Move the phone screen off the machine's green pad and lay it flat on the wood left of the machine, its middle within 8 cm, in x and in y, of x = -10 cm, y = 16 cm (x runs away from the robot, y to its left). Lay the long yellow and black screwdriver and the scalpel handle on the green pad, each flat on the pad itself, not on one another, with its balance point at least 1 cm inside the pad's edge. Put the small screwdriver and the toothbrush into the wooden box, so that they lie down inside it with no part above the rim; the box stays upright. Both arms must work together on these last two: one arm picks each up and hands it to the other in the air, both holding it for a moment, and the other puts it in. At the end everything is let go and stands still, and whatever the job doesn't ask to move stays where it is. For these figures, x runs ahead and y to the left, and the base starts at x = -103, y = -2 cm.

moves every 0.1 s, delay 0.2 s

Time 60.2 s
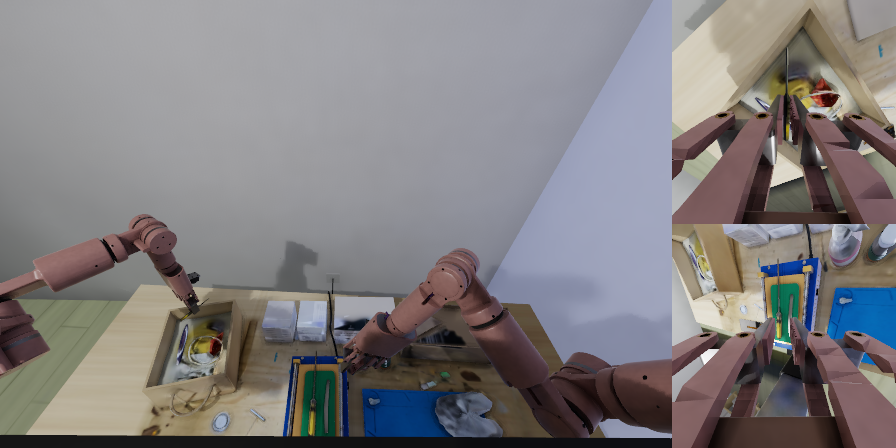C540 R504661315458591499591542499017e582619283 L387689369500600500583500444007e361596310 E500539

L500546499
L501539499
L501530499
L501521499
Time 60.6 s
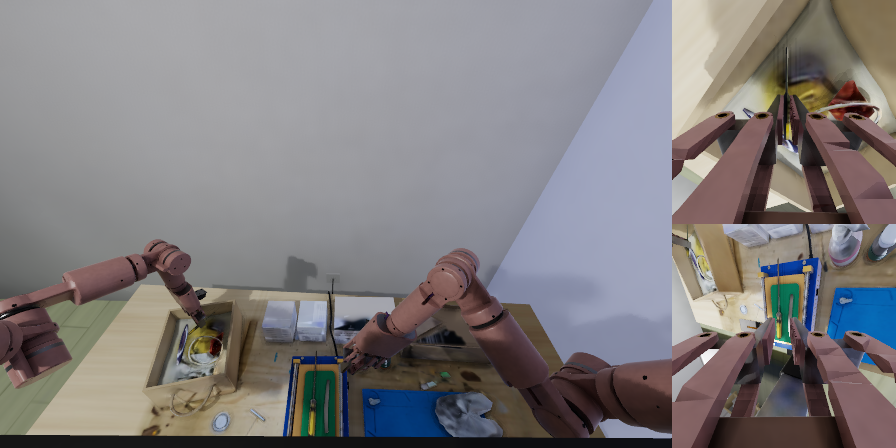C540 R504661315458591499591542499017e582619283 L386708368500600499583500444007e369600311 E500539

L501514499
L501506500
hold
hold
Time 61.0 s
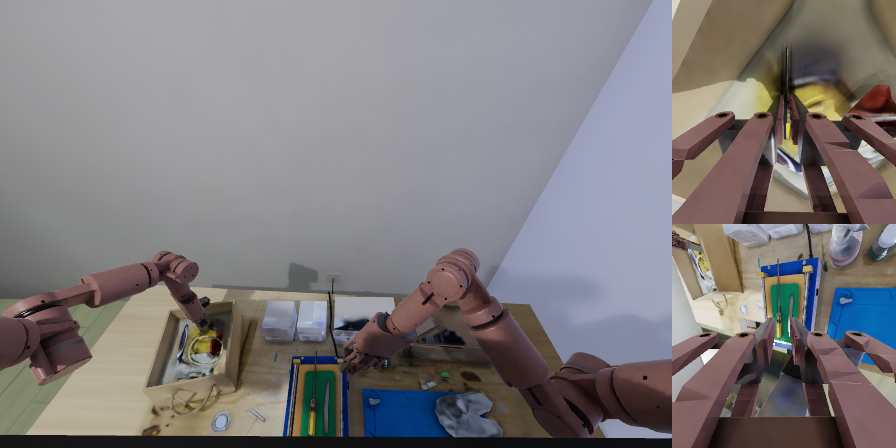C540 R505659314458591499591542499017e583617282 L387713367499600499582500443007e376599311 E500539

hold
L500500500500500500516
L500500500500500500516
L500500500500500500513
hold
